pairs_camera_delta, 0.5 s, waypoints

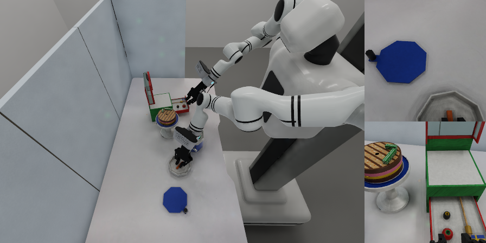R 33 -118 924, -63 59 50, -22 -76 61, 28. L -13 196 754, -33 84 43, -75 -52 42, 17. Camera 730, 0 -64 -77

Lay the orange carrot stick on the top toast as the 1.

R: position x=+1 y=+0 z=+1 rotation rx=+0.1 ry=+0.0 rz=+0.0 grip=+1 | L: position x=+0 y=+3 z=+0 rotation rx=-0.2 ry=+0.0 rz=+0.0 grip=-17
